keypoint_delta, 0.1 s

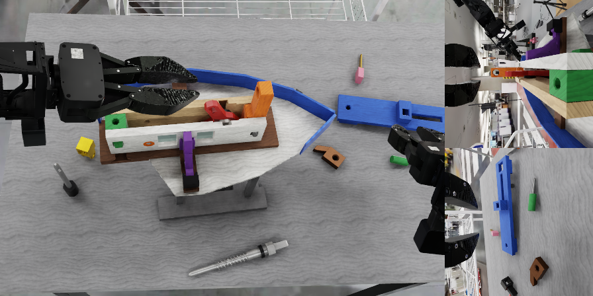R 402 739 377, 4 65 76, -100 -2 6, 39. L 0 541 327, 93 30 20, -20 -2 98, 18. Camera 867, 8 91 40, 100 -8 0

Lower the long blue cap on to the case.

R510511512517503493508508498 L500500500499500504501500495
